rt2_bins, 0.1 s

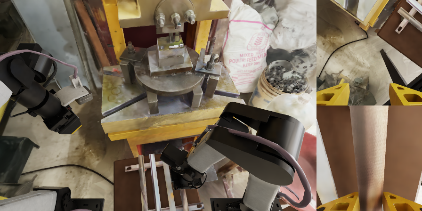R 106 -92 602, -4 9 -100, 11 -99 -9, 21. L 213 244 896, 14 -14 -98, -71 -70 0, 39. Camera -59 -19 1347, 58 2 -81, 0 -100 -2

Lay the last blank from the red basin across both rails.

0 128 128 128 128 128 128 255 128 128 128 128 128 128 146
